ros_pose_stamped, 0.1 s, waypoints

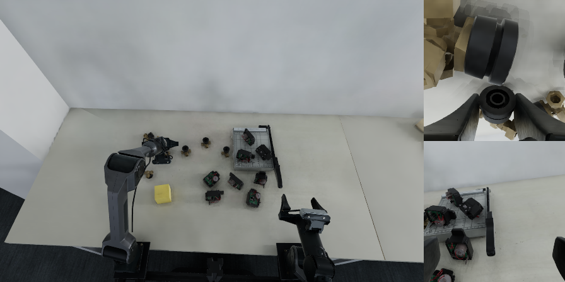R 179 -293 150, 96 0 -28, -4 -99 -13, 99. L 495 270 -12, 56 19 -81, -13 98 14, 29. Camera -94 -2 937, 54 2 -84, 4 -100 0
right_pose: {position: {x: 0.1792, y: -0.2932, z: 0.1499}, orientation: {x: -0.799, y: 0.054, z: -0.598, w: 0.041}}
right_gripper: {position: 0.0994}
left_pose: {position: {x: 0.4947, y: 0.2701, z: -0.0117}, orientation: {x: -0.041, y: 0.950, z: 0.088, w: 0.298}}
left_gripper: {position: 0.0294}

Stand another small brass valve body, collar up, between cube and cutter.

right_pose: {position: {x: 0.1793, y: -0.2933, z: 0.1500}, orientation: {x: -0.799, y: 0.054, z: -0.598, w: 0.041}}
left_pose: {position: {x: 0.4943, y: 0.2665, z: 0.0141}, orientation: {x: -0.041, y: 0.949, z: 0.086, w: 0.299}}
left_gripper: {position: 0.0166}
